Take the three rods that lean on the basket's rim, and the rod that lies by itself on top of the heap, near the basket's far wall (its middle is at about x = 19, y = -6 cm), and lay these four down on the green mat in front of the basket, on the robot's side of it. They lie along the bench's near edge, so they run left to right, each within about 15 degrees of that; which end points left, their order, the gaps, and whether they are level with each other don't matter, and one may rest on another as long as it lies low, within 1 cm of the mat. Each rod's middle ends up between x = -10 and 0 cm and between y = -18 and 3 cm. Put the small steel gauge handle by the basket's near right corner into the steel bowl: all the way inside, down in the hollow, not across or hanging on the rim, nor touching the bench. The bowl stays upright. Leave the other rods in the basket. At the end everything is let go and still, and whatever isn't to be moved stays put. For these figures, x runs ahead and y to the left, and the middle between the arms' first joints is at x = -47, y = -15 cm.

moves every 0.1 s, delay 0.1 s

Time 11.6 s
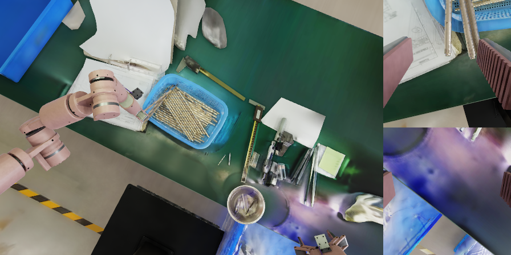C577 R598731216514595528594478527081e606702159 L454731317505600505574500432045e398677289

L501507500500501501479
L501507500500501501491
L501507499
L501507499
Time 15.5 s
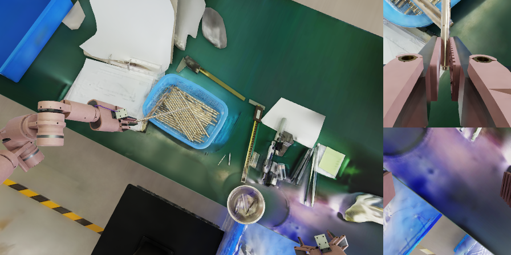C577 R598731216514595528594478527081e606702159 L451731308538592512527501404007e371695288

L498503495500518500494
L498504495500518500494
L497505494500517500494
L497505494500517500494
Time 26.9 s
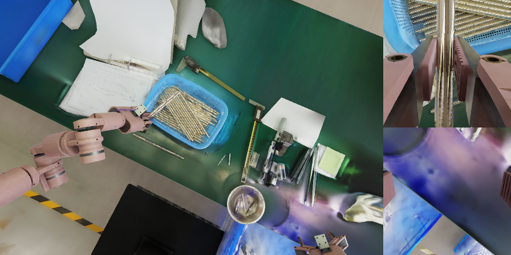C577 R598731216514595528594478527081e606702159 L464735313531591528566501425013e392701277

L498501487500516501490
L498501488500516500490
L498502488500516500490
L498502488500516500490
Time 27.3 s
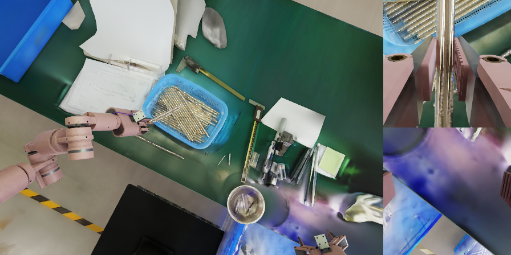C577 R598731216514595528594478527081e606702159 L464736307537591520545501411013e387702279

L498501488499516500490
L497501488499515501490
L498501488500515500490
L498502488500516500490
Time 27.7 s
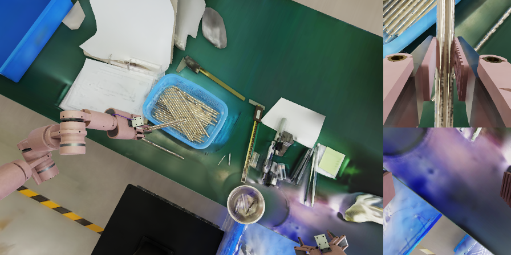C577 R598731216514595528594478527081e606702159 L463737302540591509522501402013e382701281

L498502487500516501490
L498501488500516500490
L498501488500516500490
L498503488500515500490
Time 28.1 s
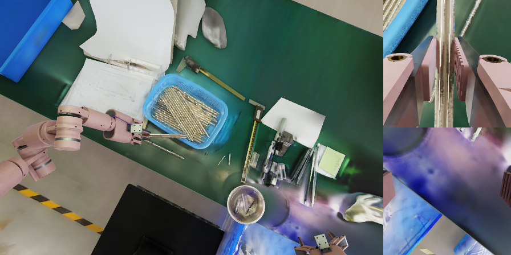C577 R598731216514595528594478527081e606702159 L462737296541591499496501400013e380700283

L498504488500515500490
L498506489500514501490
L499507490500513501490
L499508491500512500490
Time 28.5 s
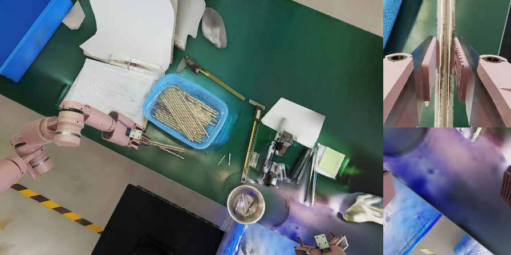C577 R598731216514595528594478527081e606702159 L462739291539592490474501403013e378699284

L498509492500510500490
L499511494499508500490
L499512495499506500490
L499512496500504500490
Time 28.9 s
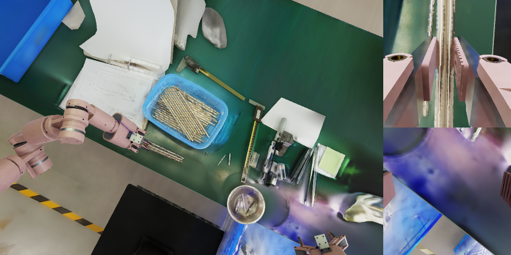C577 R598731216514595528594478527081e606702159 L461743288537591484461500408013e377699284

L499512497
L500513499
L500513500500501501490
L499513500
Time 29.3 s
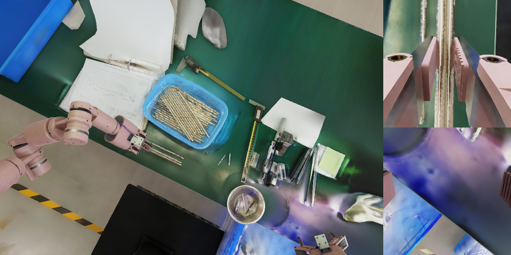C577 R598731216514595528594478527081e606702159 L461748287536592483458500409013e376701283

L500513499
L500513499
L500513499
L500512500
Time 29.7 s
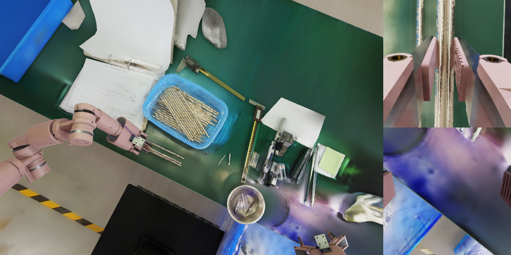C577 R598731216514595528594478527081e606702159 L461754287536592483457500410013e375703282

L500510500
L500508499
L500507499
L500504500500500500514
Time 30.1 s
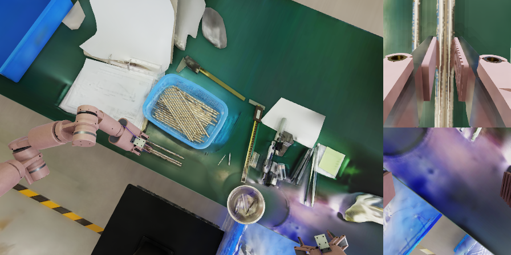C577 R598731216514595528594478527081e606702159 L461758287536592483457500410013e375704281

L500502500500500500507
L500500499500500500506
hold
hold
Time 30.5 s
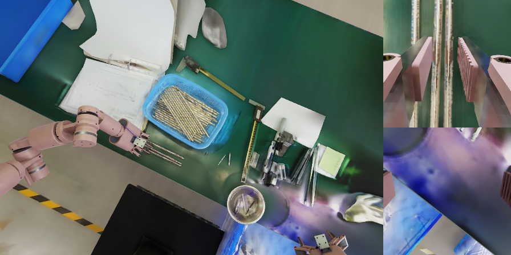C577 R598731216514595528594478527081e606702159 L461759287536592483457500409021e374704280

hold
L500495500
L500489500
L501487501503501499500
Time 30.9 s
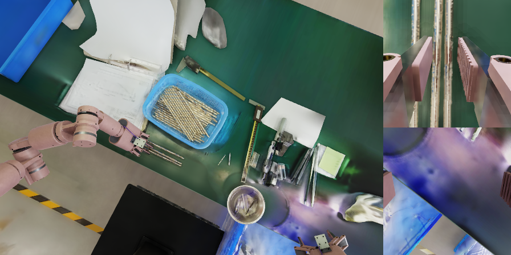C577 R598731216514595528594478527081e606702159 L461758287536592483458500409021e375704281

L501487502505502498500
L501487502506503498500
L501487502508503499500
L501488502509503499500
